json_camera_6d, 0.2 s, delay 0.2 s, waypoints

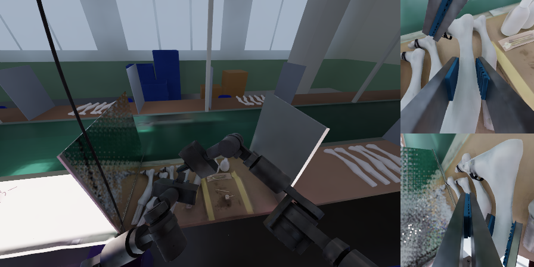R -92 164 614, -70 47 54, 64 74 19, 0. L -70 213 593, 9 14 99, 98 16 -11, 22. Base. Camera 585, 1 -82 -57
{"right": {"position": [-0.092, 0.164, 0.614], "rotation": [0.315, -0.477, 0.820, 0.642, 0.744, 0.186], "gripper": 0.000}, "left": {"position": [-0.070, 0.213, 0.593], "rotation": [0.171, -0.977, 0.124, 0.981, 0.158, -0.110], "gripper": 0.022}, "base": [0.000, 0.000, 0.000]}

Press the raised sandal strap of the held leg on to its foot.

{"right": {"position": [-0.096, 0.167, 0.616], "rotation": [0.311, -0.478, 0.822, 0.642, 0.743, 0.189], "gripper": 0.000}, "left": {"position": [-0.070, 0.213, 0.593], "rotation": [0.174, -0.977, 0.123, 0.981, 0.161, -0.110], "gripper": 0.000}, "base": [0.000, 0.000, 0.001]}
